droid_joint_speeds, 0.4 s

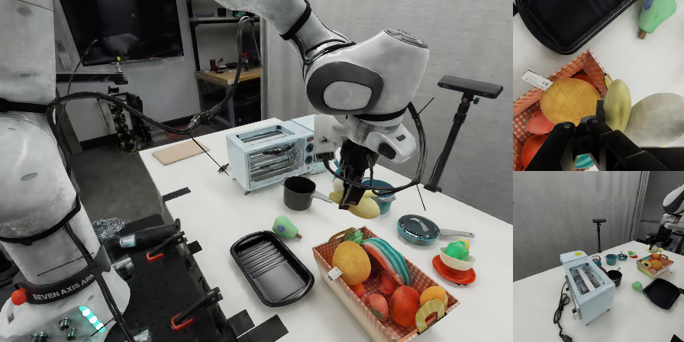R joints 6 17 -23 -121 27 131 4, 547 -123 245, 2 24 -97, 64 75 20, 68. Camera 120 -461 615, 44 75 -50, 85 -53 -4

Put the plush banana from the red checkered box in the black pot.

[0.13, 0.07, 0.04, 0.12, 0.01, -0.06, 0.51, 0.68]
